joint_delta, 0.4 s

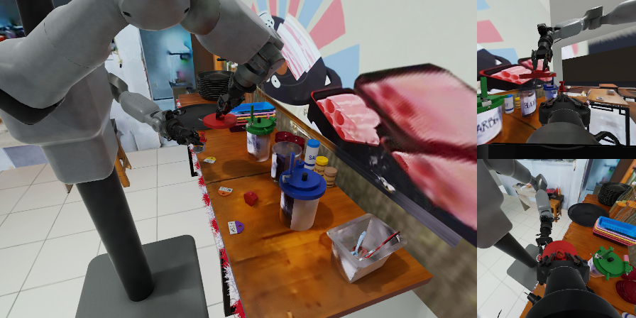R joints 61 61 -103 84 74 2 -68, 440 19 273, -29 56 -77, 89 46 0, 32. L joints 58 -31 16 -117 -35 -18 11, 363 -3 180, 48 -88 4, -88 -48 -4, 9. Camera 266 -771 590, 25 81 -53, 96 -29 -1

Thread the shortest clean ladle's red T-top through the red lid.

R487503498498493510507468 L488474508526485489524491
